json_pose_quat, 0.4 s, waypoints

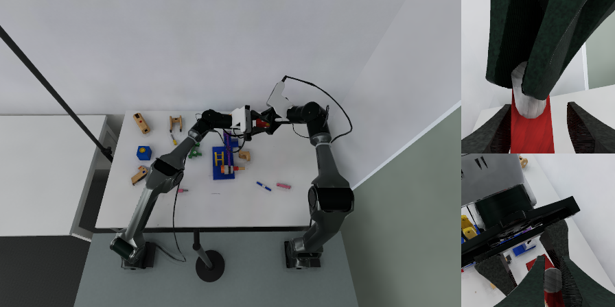R 439 -169 285, 48 58 -66, 86 -46 23, 17. L 445 -178 231, 7 -98 -18, -98 -3 -21, 47. Camera -120 -36 980, 50 -1 -87, 0 -100 1
{"right": {"position": [0.439, -0.169, 0.285], "rotation": [0.116, -0.755, -0.509, -0.397], "gripper": 0.017}, "left": {"position": [0.445, -0.178, 0.231], "rotation": [0.385, 0.501, -0.581, 0.512], "gripper": 0.047}}

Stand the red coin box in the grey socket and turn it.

{"right": {"rotation": [0.117, -0.755, -0.508, -0.398], "gripper": 0.000}, "left": {"position": [0.450, -0.178, 0.230], "rotation": [0.378, 0.505, -0.576, 0.519]}}
